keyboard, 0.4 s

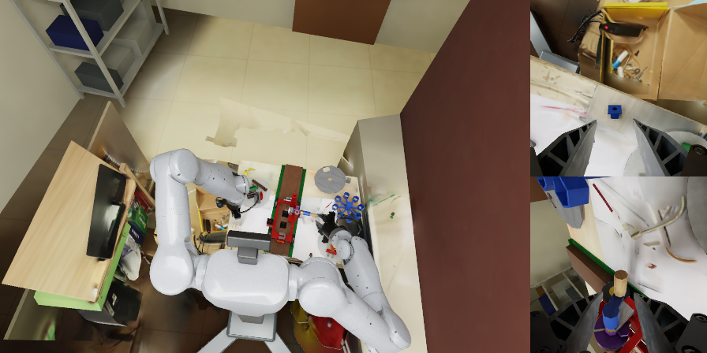R 259 1280 487, -36 61 70, -15 71 -69, 30. L -110 1290 523, -8 100 -1, -28 -1 96, 36. Camera 1355, 2 88 48, 100 -2 0

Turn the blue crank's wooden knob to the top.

R> a4 f5 w6 L> x1
